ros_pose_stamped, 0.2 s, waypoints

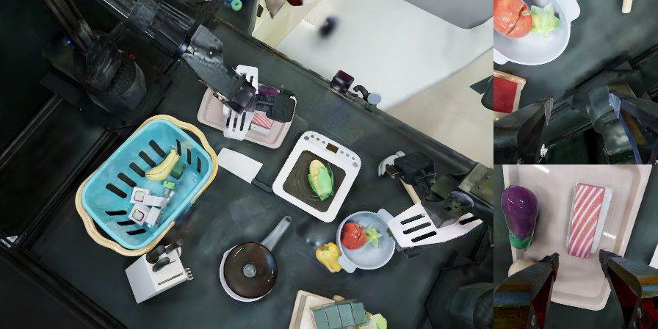R -109 -178 46, -25 0 -97, 91 35 -24, 40. L -31 257 163, 8 29 -95, -79 60 11, 60. Camera 160 6 757, -23 -15 -96, -55 84 0
right_pose: {position: {x: -0.1088, y: -0.1777, z: 0.0462}, orientation: {x: -0.566, y: -0.815, z: 0.073, w: 0.103}}
right_gripper: {position: 0.0405}
left_pose: {position: {x: -0.0306, y: 0.2570, z: 0.1632}, orientation: {x: -0.434, y: 0.888, z: 0.112, w: 0.102}}
left_gripper: {position: 0.0597}

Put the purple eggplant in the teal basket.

right_pose: {position: {x: -0.1107, y: -0.1764, z: 0.0733}, orientation: {x: -0.577, y: -0.808, z: 0.067, w: 0.097}}
right_gripper: {position: 0.0411}
left_gripper: {position: 0.0606}
